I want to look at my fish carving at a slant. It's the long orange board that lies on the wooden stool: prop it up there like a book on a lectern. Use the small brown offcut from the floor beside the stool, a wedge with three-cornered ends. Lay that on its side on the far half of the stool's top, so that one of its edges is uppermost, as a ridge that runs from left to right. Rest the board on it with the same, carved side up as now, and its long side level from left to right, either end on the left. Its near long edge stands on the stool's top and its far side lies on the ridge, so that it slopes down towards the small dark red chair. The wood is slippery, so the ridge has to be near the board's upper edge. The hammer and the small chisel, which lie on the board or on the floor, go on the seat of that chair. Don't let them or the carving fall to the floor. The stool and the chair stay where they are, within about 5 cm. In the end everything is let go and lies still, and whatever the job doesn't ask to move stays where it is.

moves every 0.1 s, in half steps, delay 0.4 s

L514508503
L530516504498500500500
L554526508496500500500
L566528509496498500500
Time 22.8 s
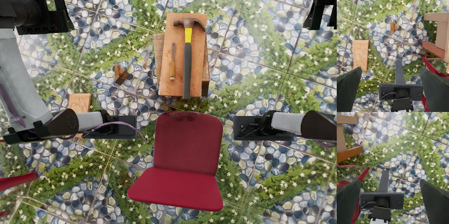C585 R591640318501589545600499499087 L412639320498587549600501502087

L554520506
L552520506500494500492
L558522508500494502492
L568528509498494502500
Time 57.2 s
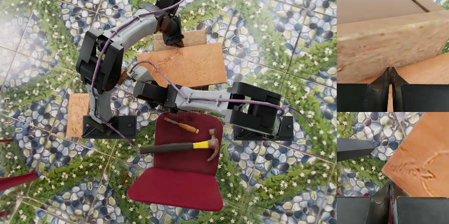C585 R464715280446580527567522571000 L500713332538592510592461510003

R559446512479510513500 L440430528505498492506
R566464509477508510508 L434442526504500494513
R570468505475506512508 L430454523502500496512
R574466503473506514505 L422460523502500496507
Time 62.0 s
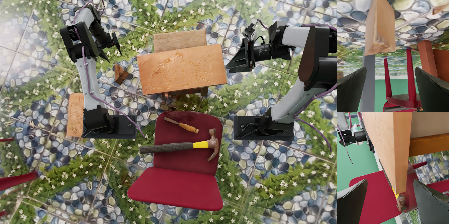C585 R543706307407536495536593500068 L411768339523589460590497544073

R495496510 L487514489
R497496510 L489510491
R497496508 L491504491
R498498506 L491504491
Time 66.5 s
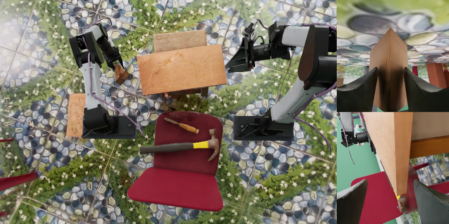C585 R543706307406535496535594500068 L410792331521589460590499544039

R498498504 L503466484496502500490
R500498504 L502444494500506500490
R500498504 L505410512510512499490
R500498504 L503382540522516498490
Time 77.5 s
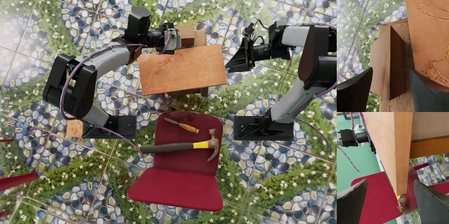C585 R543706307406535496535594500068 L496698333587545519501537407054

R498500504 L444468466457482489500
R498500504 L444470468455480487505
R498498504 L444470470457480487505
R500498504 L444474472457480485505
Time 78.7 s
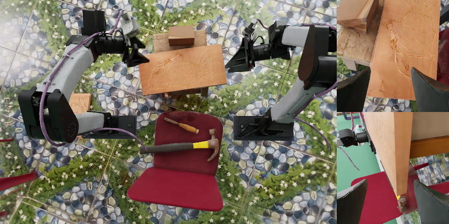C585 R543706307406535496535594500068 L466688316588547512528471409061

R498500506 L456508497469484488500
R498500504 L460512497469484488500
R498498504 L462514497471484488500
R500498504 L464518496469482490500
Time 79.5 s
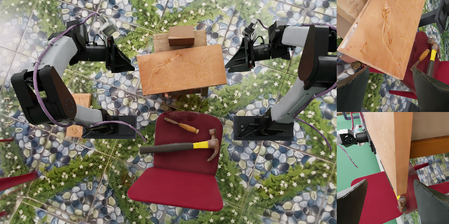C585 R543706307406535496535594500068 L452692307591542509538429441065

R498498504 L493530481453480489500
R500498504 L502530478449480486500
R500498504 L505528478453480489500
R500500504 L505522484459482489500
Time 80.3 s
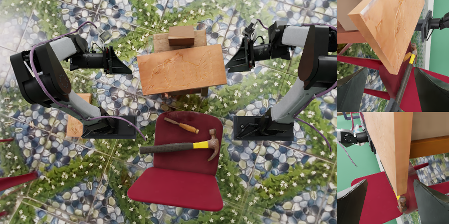C585 R543706307406535496535594500068 L448702303592538509539410478070

R500498504 L509510491472488492500
R500500504 L511510491474488492500
R498500504 L509504491476490492500
R498500504 L505500490480492493500
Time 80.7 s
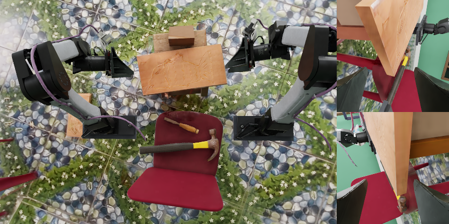C585 R543706307406535496535594500068 L449704302592537510538408489070

R498498504 L502500494486496495500
R500498504 L502500494490496495500
R500498504 L502502494490496495500
R500498504 L502500494492498497500
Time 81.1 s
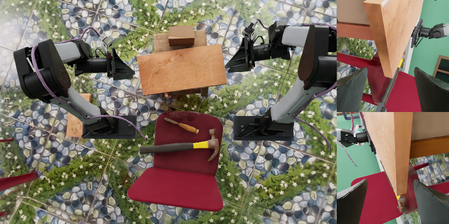C585 R543706307406535496535594500068 L450705302593536511536407500070

R498500506 L500502494492498497500
R498500506 L500502494492498497500
R498498504 L500502494492498497500
R500498504 L500502494492498497500
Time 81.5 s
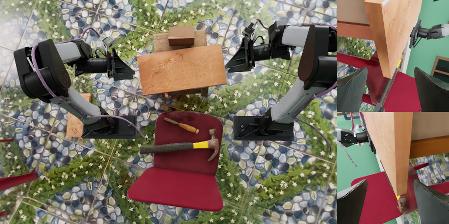C585 R543706307406535496535594500068 L450705302593535511535406501070

R500498504 L500502494492498497500
R500500504 L500502494492498497500
R498500504 L500500494492498497500
R498498504 L502498496494498498500
R498498504 L502498496
R500498504
R500498504
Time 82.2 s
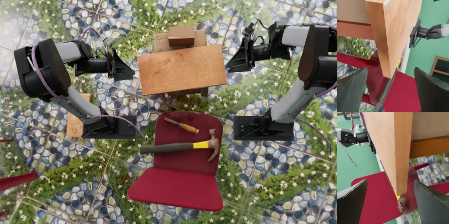C585 R543706307406535496535594500068 L450706301593535510535406502070

R500498504
R498500506
R498500504
R498498504
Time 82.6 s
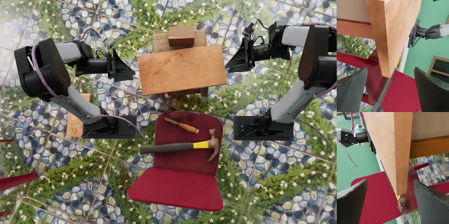C585 R543706307406535496535594500068 L451706301593535510535406504070

R500498504
R500498504
R500498504
R498500504
R495502512500496500500 L504506502
R493504516498494502500 L510510503
R488510523500492500500 L518518505
R480516523500488500500 L528520506
R469518520502486500500 L536520504492500497500
R463518515500486500500 L540520503490498497500
R462516505498492500500 L540514499486498497500
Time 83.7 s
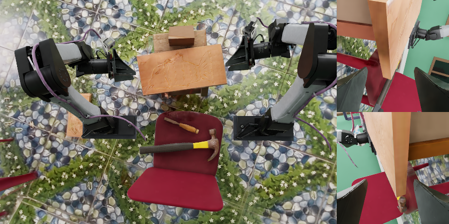C585 R543707310406535495535594499068 L451707301593535511535406503070

R462512503 L538508497482498497500
R468506496492498501500 L530502498484496497500
R473502484486500501500 L524500500488496497500
R483502481488500501460 L516496499488498497460
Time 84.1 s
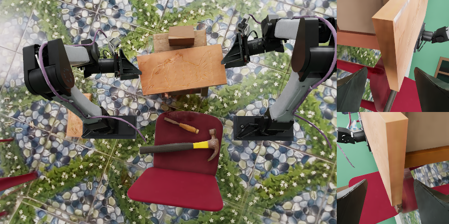C585 R539710313407535490535594503068 L456712303593535512536407499070

R489500481488500501460 L510492501492498497460
R491498483490498501460 L504494504498500500460
R491496485492498501471 L500502504502500504470
R491496487494498502471 L500502504504502504472
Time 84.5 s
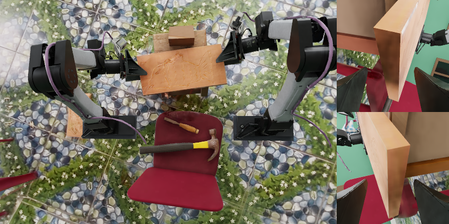C585 R535712315407536490535593506060 L461713302593535511535406504061

R491498487494498502472 L500502504504502504472
R491498487494498502490 L500502504504502504472
R491492485494498504490 L500498506506502504490
R491488485496498504490 L500494506508502505490
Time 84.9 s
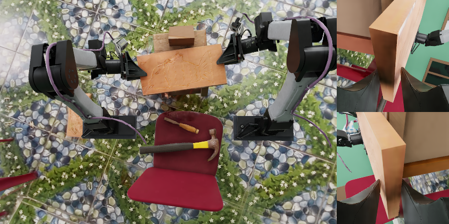C585 R535712315407536490536593504029 L462712302594533511532406507029

R491478487500498504490 L500486506512502505490
R491470487504498504490 L500476506516502505490
R491458489512500505490 L499466510522502505490
R491450491520500503490 L501458514528504506490
R493446491526502504490 L501456518534504504490
R493448489528502504490 L501458520536506504490
R493450489530504504490 L501458520538506505490
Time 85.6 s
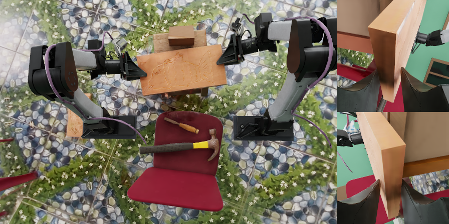C585 R535711314407535490535593505029 L462711302593534511533406505029

R493450489530504504490 L502458524540508505490
R495450490532506502490 L502456526540508505490
R495450492532506502490 L502456528540508505490
R494456496528504502490 L502460532538508505490
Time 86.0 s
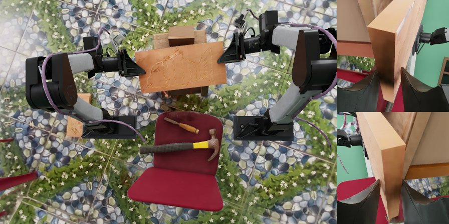C585 R535705314406535498534592519029 L461706304593533515535407489029

R494460504526504504490 L504464536536506504490
R493472512520504503490 L503474542530506504490
R493478516514502503490 L503480542524504504490
R495482512508502501490 L504484536516504503490
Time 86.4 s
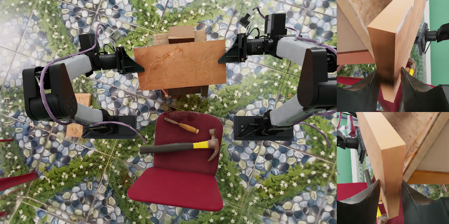C585 R535700314406533508534587536029 L461701306593531518535411469029

R495486512 L504490534510504503490
R495490514 L504492536510504503490
R495492518 L503494538510502503490
R495492518 L504494536510502505490
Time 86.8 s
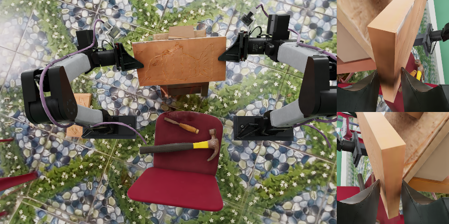C585 R534698316406531514534582545029 L461699310593529520535416459029

R493494522 L503494538510502505490
R492494524 L503492540510502505490
R493492520 L504492536510500505490
R493490516 L504490530510500503490
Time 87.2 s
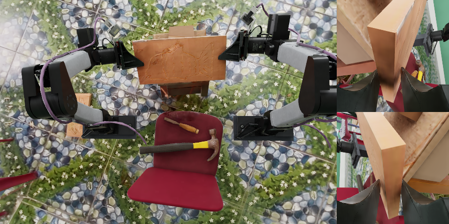C585 R535698317406532515535582545029 L461700311594529519534416458029

R493488512 L504488526508502503490
R493488508 L502488522508502505490
R493488508 L502488522508502505490
R493488508 L502488522508502505490
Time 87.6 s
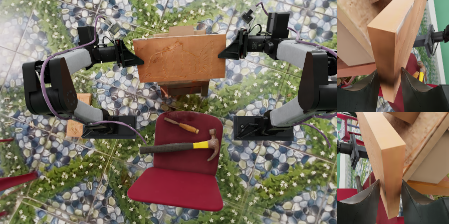C585 R535699319406532515535582545029 L461700314594529519535416458029

R493488508 L502488522508500503490
R493488508 L502488522508500503490
R493492508 L504492522508502503490
R493494508 L504496522508502505490
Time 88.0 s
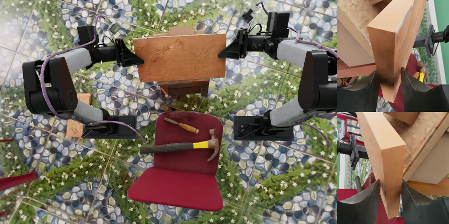C585 R535699319406532515535582545029 L461700314594529519535416458029

R495502508 L504502524508502505490
R495506510 L504506524508502505490
R495508510 L506508526508502505490
R495508510 L506508524510502505490
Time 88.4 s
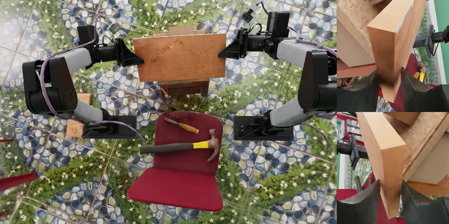C585 R535699319406532515535582545029 L461701314594529519535416458029

R495508508 L506508522508502505490
R496510506 L507510521506502504490
R496508504 L505510518506502506490
R496508504 L505512518505500508490
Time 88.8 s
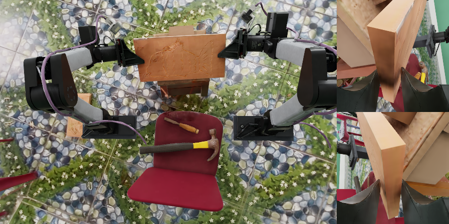C585 R535701320406531515535582545029 L461702315594529519534416457029

R496508504 L505512516505500508490
R494508504 L503512516503500508490
R494508502502498498537 L503512514503500510538
R494508502500498498537 L503512514503500510538
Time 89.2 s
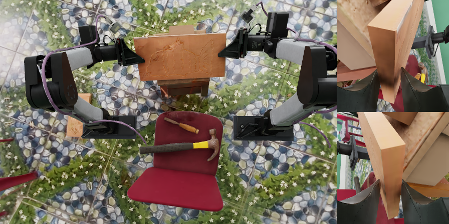C585 R535701321406530515533582546029 L461702316594526519532416456028

R494508500500500498531 L503510514503500508532
R496506500 L499506516506500506500
R496506498 L499504514506500506500
R496508496 L499502514506500504500
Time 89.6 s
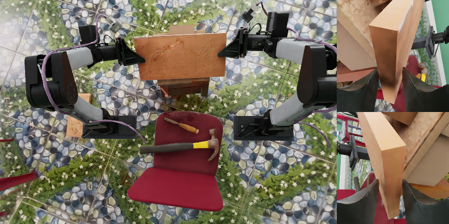C585 R535701321406530515533582546034 L461702316595526519532416456034

R496508496 L501502514506500504500
R496508496 L501502514506500504500
R496508496 L501502514506500504500
R504506494 L493500512506500504500
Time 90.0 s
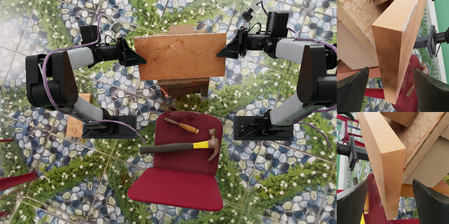C585 R535701322406529516533582547065 L462703316594528519534416457066

R513504493 L485498509504500504500
R528496494 L469492508508500505500
R542486501506500498500 L455484517516502505500
R558468508516498499500 L440472522524502506500
R565456511524498500500 L434464524532504506500
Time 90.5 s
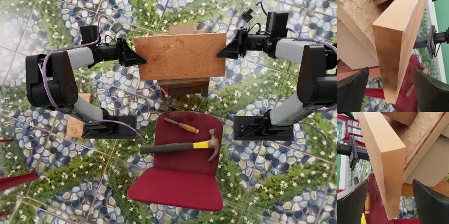C585 R535701321406530514533583545065 L462703315594528518534415459066

R563448514534496500500 L436460524538506507500
R559446516538496501500 L440462526542506507500
R547450519538494501500 L450470525539506509500
R539458519536496500500 L458476523536506508500
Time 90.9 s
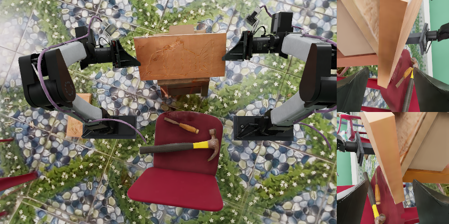C585 R541700316406533511535588533065 L455700311594530516534411469066

R525476518530496500500 L471488520529506510500
R515488513524498500500 L481500521525506510500
R507494511516498501500 L487504517517506509500
R507494509510500501500 L487502515512504507500
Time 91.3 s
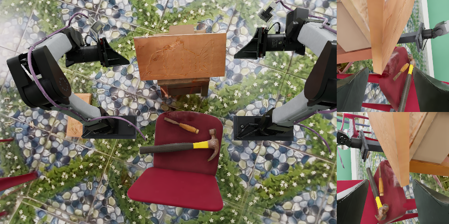C585 R548693316406532512534587535065 L448693312594528518533412465066

R507492509508502503500 L489502513510502507500
R507492509506502502500 L489502513510502507500
R506492506506502502500 L489502513510502507500
R506492506506502502500 L489502513510502507500
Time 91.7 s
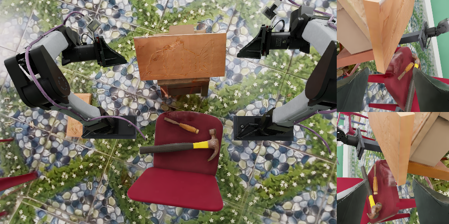C585 R551691317406532512534583545065 L446691312594527519533416458066

R508492507506502502500 L489502513510502507500
R508492507506502502500 L489502513510502507500
R506492506506502502500 L489502513510502507500
R505492508 L491502511508502505500
R505492508 L493502508
R506492506 L496502504
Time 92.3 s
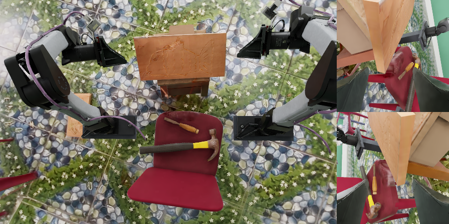C585 R551691317406532512534582546065 L446691313594528519533416457066

R506492506
R506492506
R506492506
R506492506
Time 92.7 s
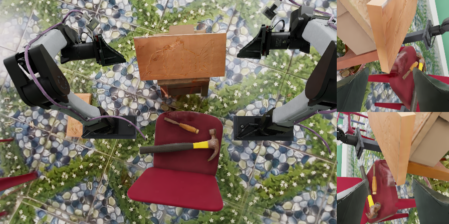C585 R551691317406532512534582546065 L445692314594529519534418453066

R506492506
R504494506
R502496504
R502496502
